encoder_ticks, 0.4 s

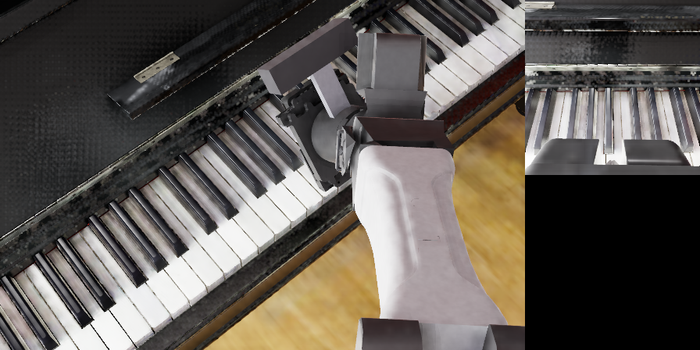R joints -32 121 90 -22 -26 -32, 462 -225 50, 70 9 -71, 15 -99 3, 0. Camera 145 12 751, 41 -22 -89, -48 -88 0
1684,3422,3075,1796,1747,1680,0

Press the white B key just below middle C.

1664,3459,3032,1845,1723,1662,0
